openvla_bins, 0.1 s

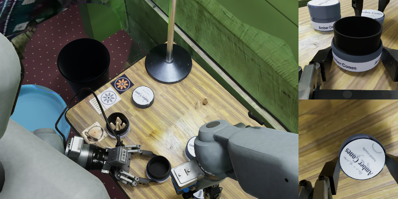R 131 224 942, 1 45 89, -41 -81 41, 60. L 23 184 968, 96 21 20, -10 89 -44, 62. Camera 960, 0 -45 -89

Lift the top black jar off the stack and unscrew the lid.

128 128 128 129 128 129 197 128 128 128 128 129 130 196
